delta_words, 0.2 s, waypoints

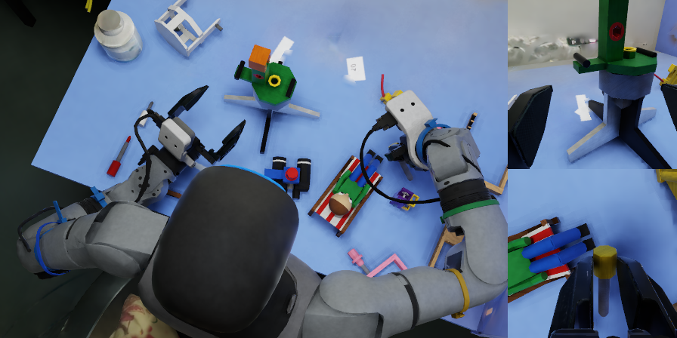R 241 935 243, -22 94 25, 85 7 52, 17. L -52 881 297, 69 -9 72, 72 -1 -69, 81. Camera 1008, 0 98 22, 100 0 0

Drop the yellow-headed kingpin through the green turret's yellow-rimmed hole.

R left 80 up 60 away 30 tipaway 25 ccw 7 tipleft 20 close 17 L left 2 up 2 away 3 tipaway 1 open 1
